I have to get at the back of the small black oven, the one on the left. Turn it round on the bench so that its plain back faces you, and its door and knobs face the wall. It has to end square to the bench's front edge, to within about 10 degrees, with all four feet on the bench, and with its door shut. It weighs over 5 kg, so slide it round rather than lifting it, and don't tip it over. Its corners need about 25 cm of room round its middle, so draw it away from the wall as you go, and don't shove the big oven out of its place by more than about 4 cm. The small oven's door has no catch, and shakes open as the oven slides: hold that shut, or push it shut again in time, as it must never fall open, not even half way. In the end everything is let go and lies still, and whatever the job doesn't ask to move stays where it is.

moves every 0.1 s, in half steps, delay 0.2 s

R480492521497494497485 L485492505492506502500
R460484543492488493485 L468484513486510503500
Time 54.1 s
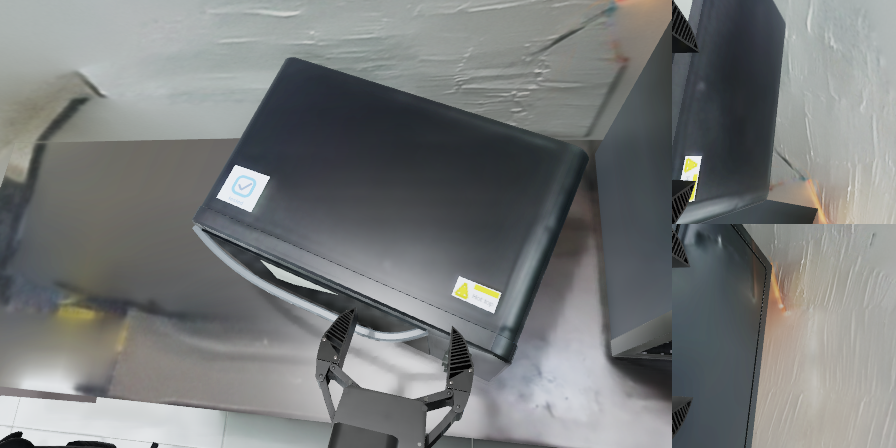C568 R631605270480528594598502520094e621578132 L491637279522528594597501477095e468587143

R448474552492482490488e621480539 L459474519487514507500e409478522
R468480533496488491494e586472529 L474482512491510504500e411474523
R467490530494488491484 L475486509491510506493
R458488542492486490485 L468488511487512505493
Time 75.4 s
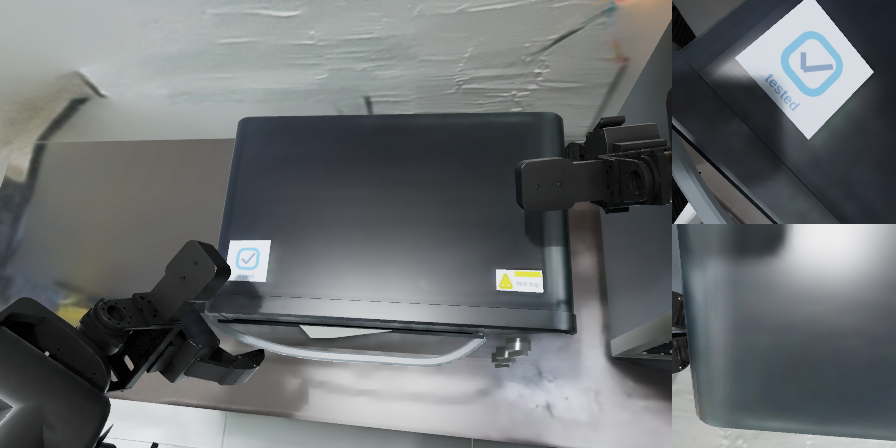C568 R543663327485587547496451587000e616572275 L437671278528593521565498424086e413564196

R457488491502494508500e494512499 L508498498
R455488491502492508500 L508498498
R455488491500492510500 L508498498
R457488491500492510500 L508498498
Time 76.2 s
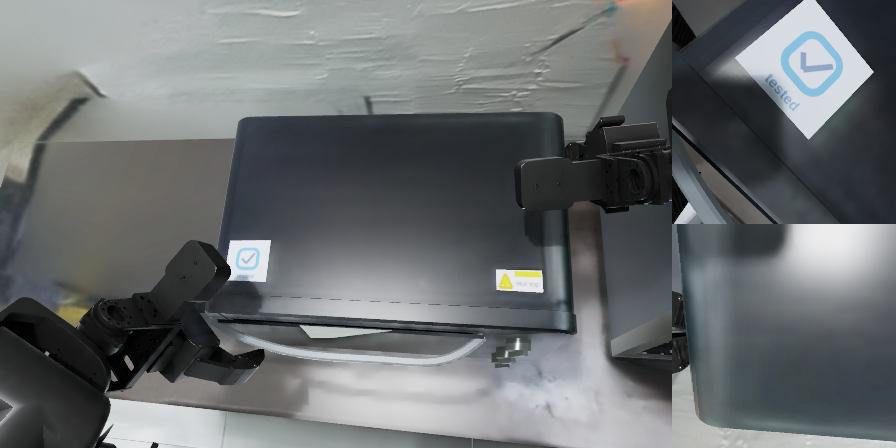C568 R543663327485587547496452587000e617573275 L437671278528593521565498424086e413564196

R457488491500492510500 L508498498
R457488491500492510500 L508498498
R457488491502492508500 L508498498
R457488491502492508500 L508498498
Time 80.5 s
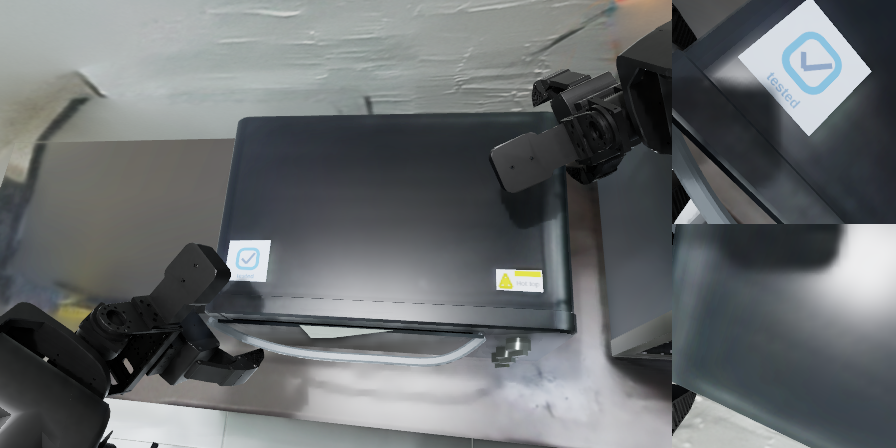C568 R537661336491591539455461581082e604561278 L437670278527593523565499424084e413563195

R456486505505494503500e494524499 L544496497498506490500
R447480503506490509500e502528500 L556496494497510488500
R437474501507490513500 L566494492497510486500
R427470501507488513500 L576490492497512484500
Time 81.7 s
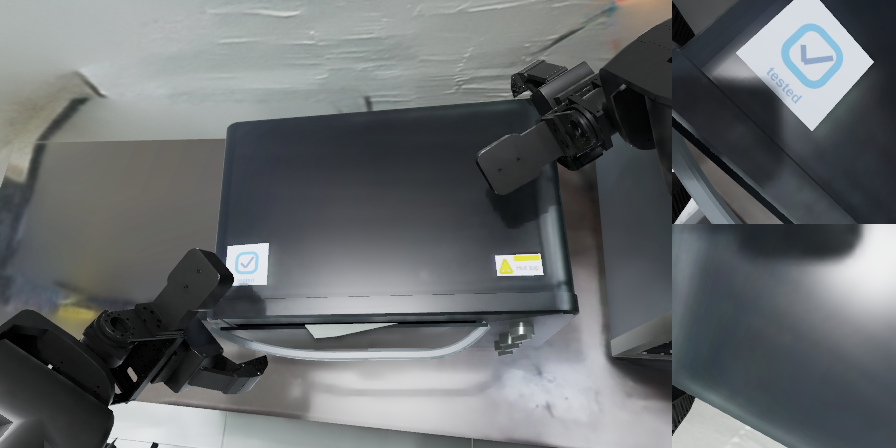C568 R534660341490590543452458577082e604566278 L436671276526594522567499426086e414563193

R433486482499484513496 L576480492501506484500
R414480482501478514493e493520497 L567480500503506485500
R432484488502484510492e495526497 L566480500503506485500
R419480485503482514492e491520498 L568484502503506485500
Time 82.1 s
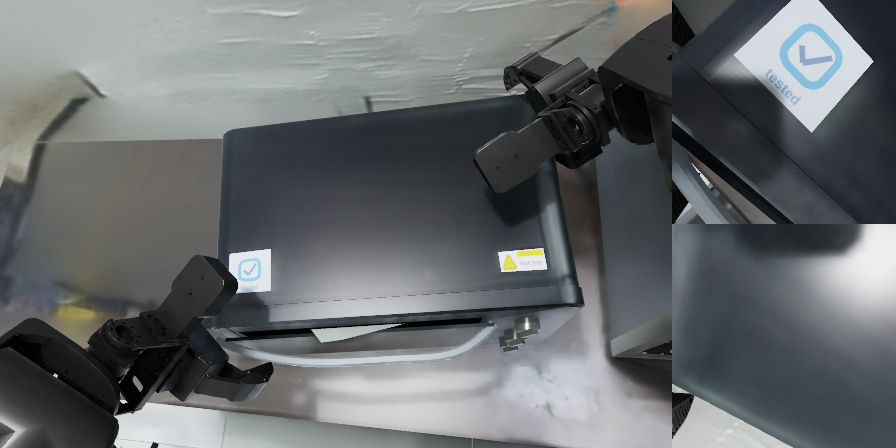C568 R532659343488589544449457574091e604567278 L440671273527594522570497428087e414563192

R412476488506480517494e491520498 L566484502503506487500
R410478489506480517495e489520498 L564480501503506487500
R423482492505482513500 L565480498503506487500
R377474490509472521500e477528497 L562480501503506487500
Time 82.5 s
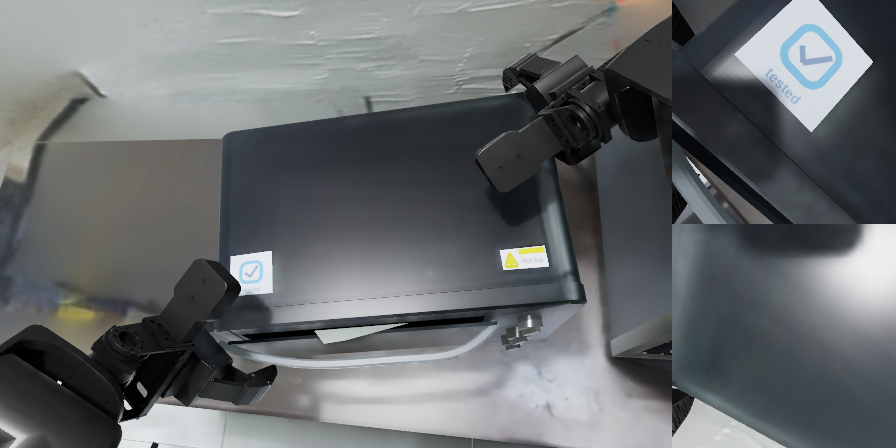C568 R534659344488589544448457574086e606570277 L441671272527593523571496430088e414563190

R419486485503482514500e489528496 L560480503503506487500
R363478480507468521500e477536497 L559480506503504487500
R392488472502476518500e479528496 L559478506504504489500
R387486471502476518500e477526497 L556478504506504489500
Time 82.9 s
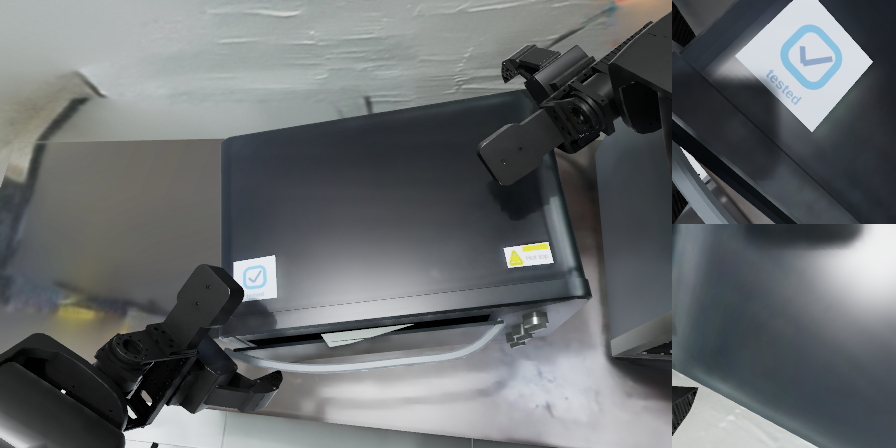C568 R532658346485588546446454570084e606570277 L443670270527593523573496432088e415563188

R411492474501480514500 L557482506506506489500
R359484463500470520500e469532497 L554486511506506489500
R413496466499482513500e483532496 L555486511504506489500
R365492451498470519500e472540496 L553480507504506489500
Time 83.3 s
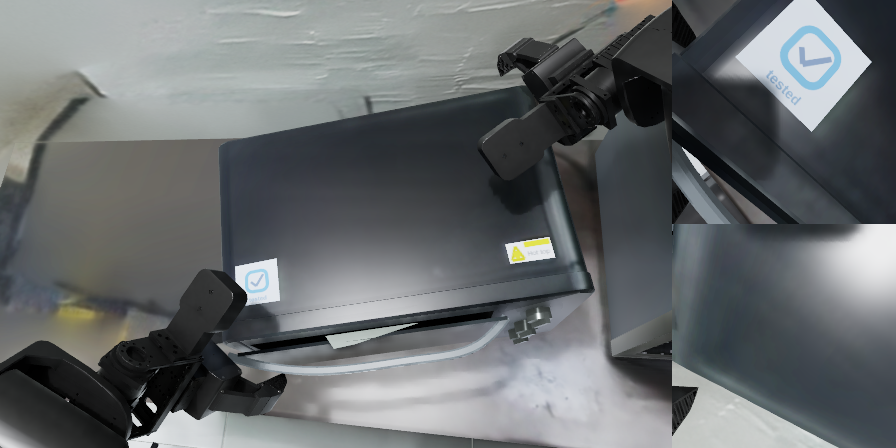C568 R535657350486587548446453570084e606571277 L443670270527593524574496433088e415563187

R412502460495480513500 L552474505504504489500
R367498443494470520500e471534496 L553478507506506489500
R387502440493476516500e478534494 L552482511506506489500
R342508422490466521500e466544493 L550482512506506489500
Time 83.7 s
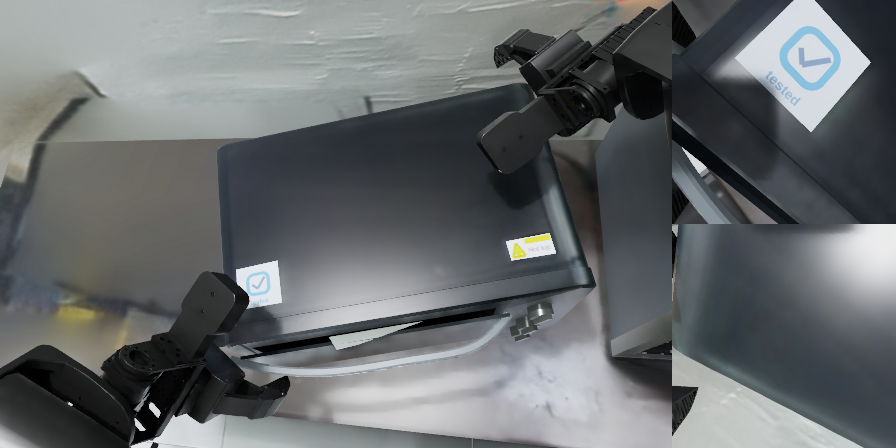C568 R533655353484585551445450566084e607572277 L444670268527593524576495435087e415563187

R500500500500500500500 L500500500500500500500
R500500500500500500500
R515502501 L505498503
R522500508 L505498503
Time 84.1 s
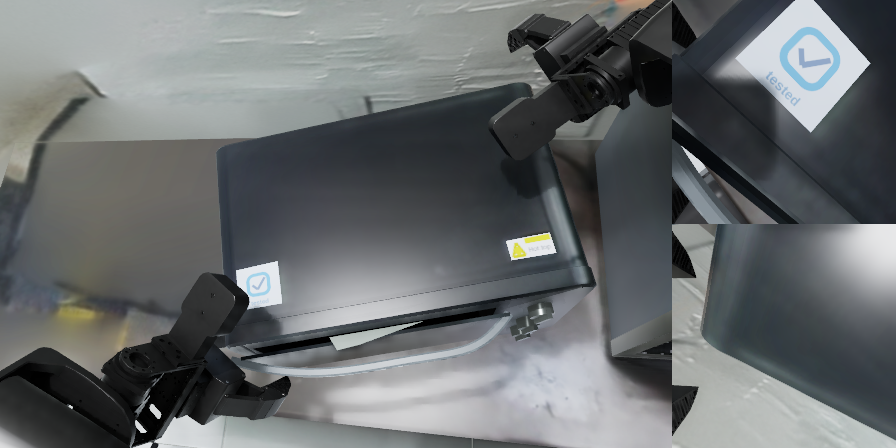C568 R534654354484584552445449566083e609571277 L444670268526593525576496435087e416563186

L506498501
L506498501
L507498503
L507498503
R500474492495512507488 L503496505502498500500
R501444484493522516488 L500494508504496501500
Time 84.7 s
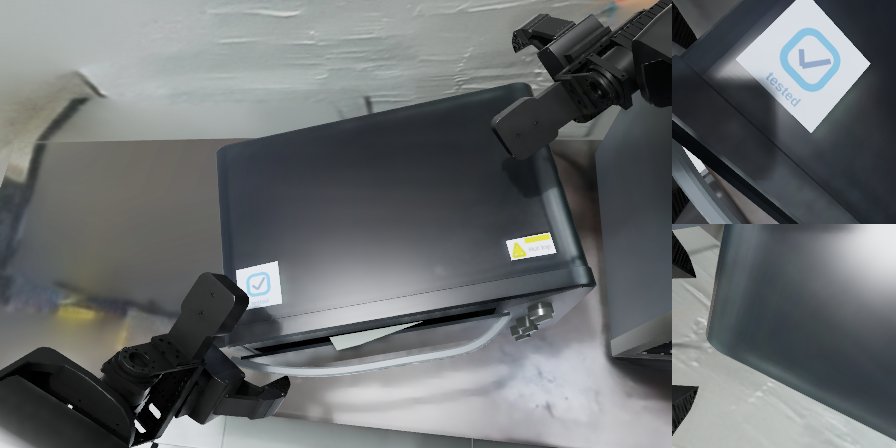C568 R535654354485584552446449567083e609571277 L444670268526593524576496435087e416563186

R494452491497514513490 L499494506504496501500
R494460483497514513485 L498492509505496503500
R500458471492524518488 L494492511507494505500
R496464464492526522481 L494494510505496503500
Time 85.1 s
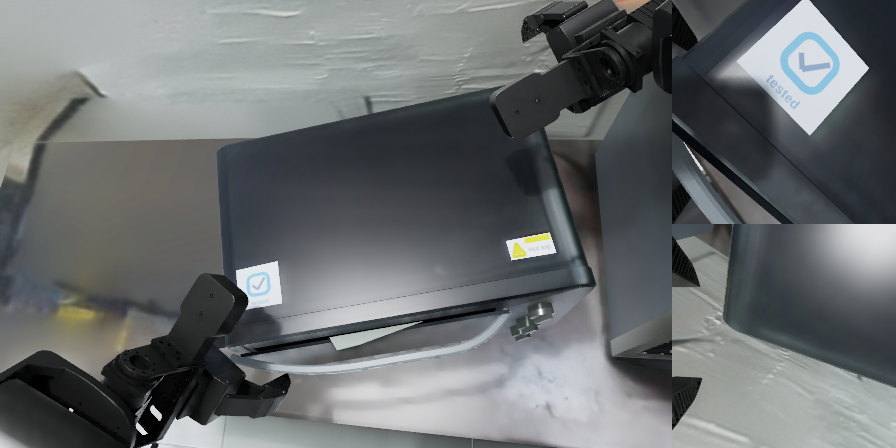C568 R536645351485585551460448575069e612570276 L444670269525593527578497437085e416563185

R496480462492526522486 L497496505
R497494456490524519481 L482472494500502502500
R499492457491520516486 L468448482500504502500
R498494462495516513491 L463448479500502502500
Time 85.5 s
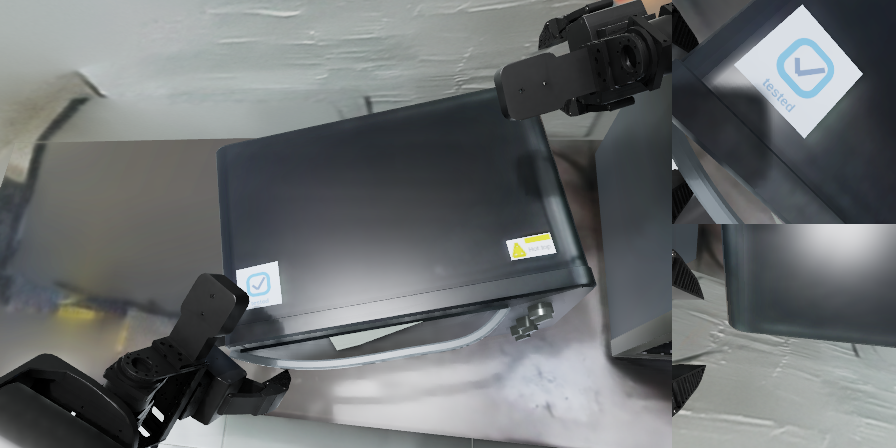C568 R537639343483586549485449585046e615574275 L443665269524593528577499437084e417562182

R502496454493520516486 L469444490499514504500
R502496444492522518488 L476434501497526507500
R501498457495516513491 L479448509499520506500
R500498451493516514486 L481458508499522506500
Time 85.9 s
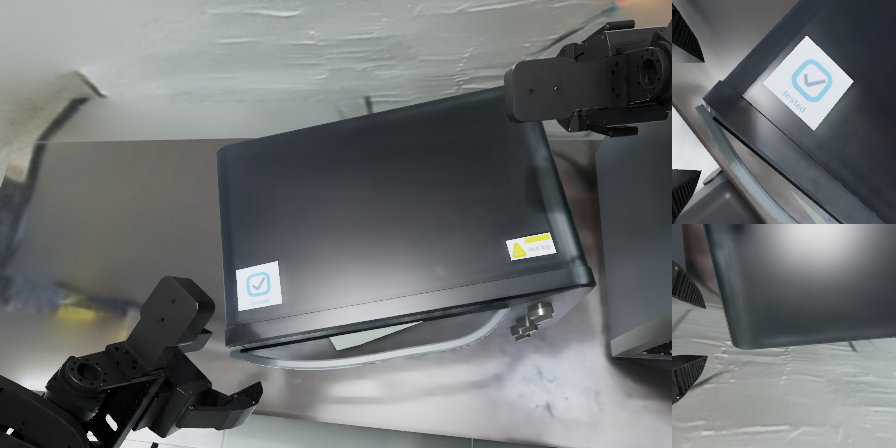C568 R538638334481586548503452588032e617580273 L438654267526594523569499427084e419556178

R505496438489524517488 L482456504497530507500
R501494457494516511492 L483470506499518506500
R510482451495524513488e514464507 L484482510499518506500
R512480432492530518490e520486498 L484482510497528507500
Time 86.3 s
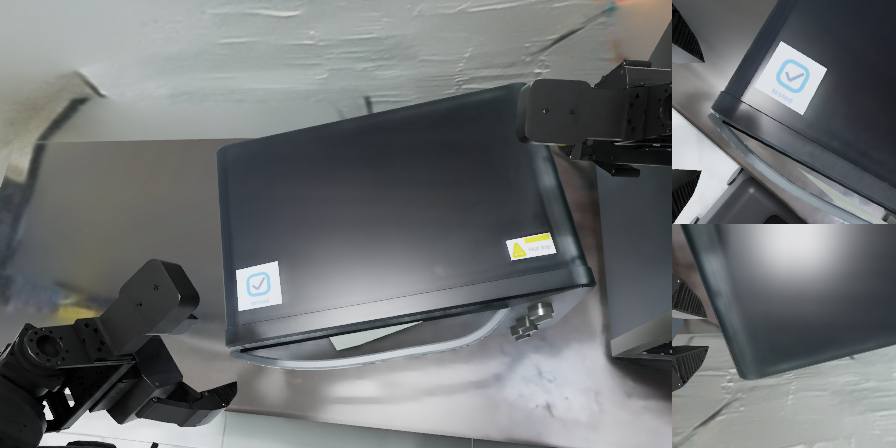C568 R538640325479587545515457589020e618582272 L436647267527595517555500417084e419553180

R510484441493526516493 L484486510499520504500
R510482430490530519493 L484492520499518504500
R508488423488532521495e536508486 L484494532497526507500
R508494441489524517500e539488492 L488496529499520506500
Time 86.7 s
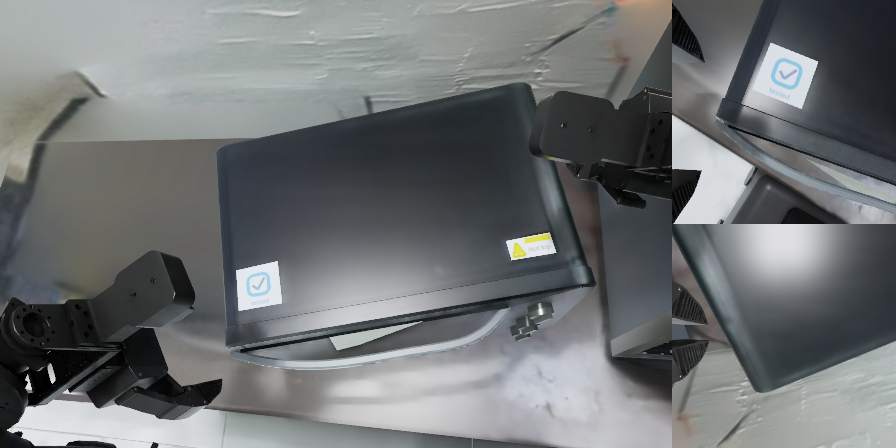C568 R539638316478586545529461588010e621580272 L435645269527596512542499409084e417552184

R513498444490524512494 L486496540501520506500
R507498437490526512495 L486496556500528508500
R502504454493516508500e525494493 L489496545501520506500
R499508457493514508500e523494493 L490496547501518504500
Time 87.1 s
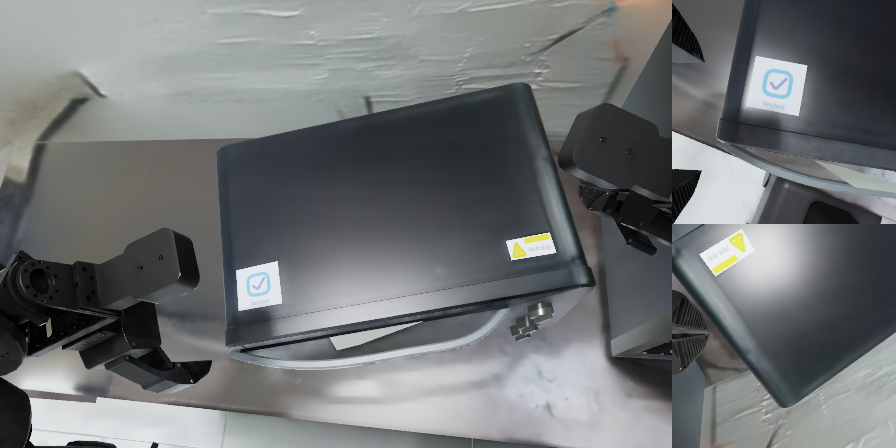C568 R540637302476587543550474582000e628581269 L433644278524597505522500402084e414554194

R497502449490522512500 L486496560499524506500
R498506453492516510500 L492494557501520506500
R494516454491514508500 L489496555501518506500
R488522445488518511500e514508491 L488496566501524506500
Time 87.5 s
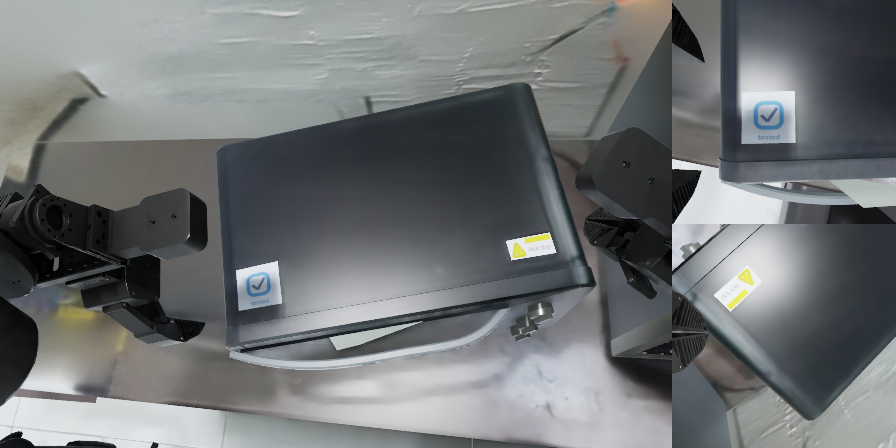C568 R539637294475588541561481577000e632582268 L433644287522598502508500400084e412557205

R490524445488516511500e513500493 L492496565501522506500
R491524451491516508500 L490494566503518505500
R485530448490518508500 L491494572503520505500
R482536443488516509500 L491494572503520505500
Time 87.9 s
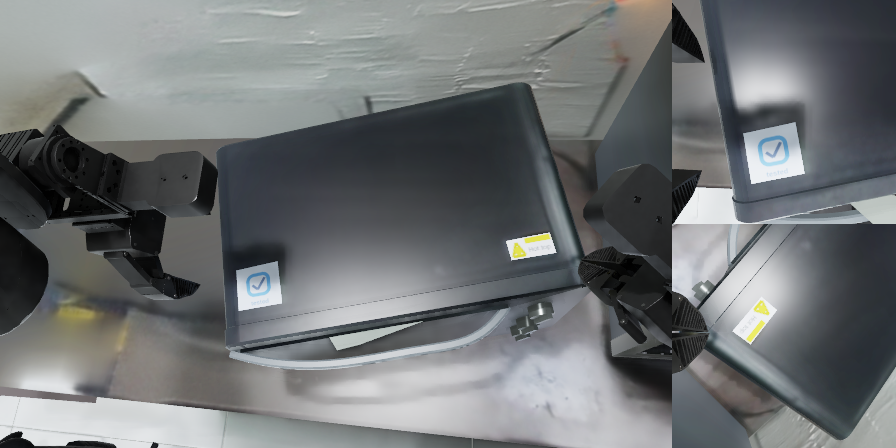C568 R537641285474588539572491569000e634585265 L432644299518598498490500400084e412561218

R479538449488518509500e493520495 L491494573503520505500
R475540452488518509500e489516498 L490494576503522505500
R478540454491516508500 L492494577503522505500
R471550459491520508500 L492498575503518503500
